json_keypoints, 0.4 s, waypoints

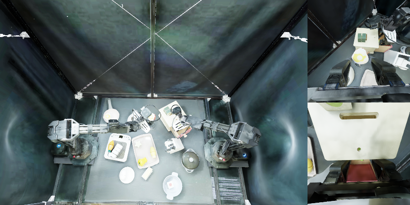R 171 -196 66, 18 12 -98, 52 -85 -1, 54. L 179 8 197, 53 -59 -61, -76 -65 -2, 51. Camera -219 -10 1237, 44 0 -90, 2 -100 1
{"right": {"points": [149.3, -210.8, 183.0, 151.5, -164.9, 66.2, 189.9, -227.9, 65.5]}, "left": {"points": [115.2, 78.8, 270.2, 151.5, -15.5, 196.3, 205.5, 31.1, 197.9]}}

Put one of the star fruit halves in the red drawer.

{"right": {"points": [146.3, -215.1, 206.6, 147.0, -167.7, 90.5, 185.1, -230.2, 88.3]}, "left": {"points": [115.2, 78.8, 270.2, 166.7, -2.4, 196.7, 190.4, 18.0, 197.4]}}
